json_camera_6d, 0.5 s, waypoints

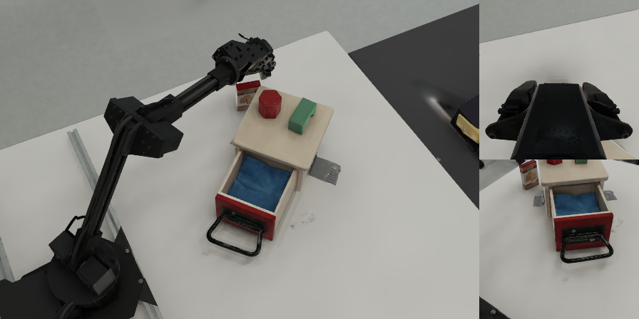R 15 -166 1118, -8 10 99, 97 -21 10, 55. Camera 977, -1 -52 -85
{"arm": {"position": [0.015, -0.166, 1.118], "rotation": [-0.223, -0.971, 0.083, 0.971, -0.215, 0.102], "gripper": 0.055}}

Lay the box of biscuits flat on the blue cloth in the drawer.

{"arm": {"position": [0.013, -0.160, 1.130], "rotation": [-0.200, -0.976, 0.091, 0.976, -0.190, 0.109], "gripper": 0.056}}
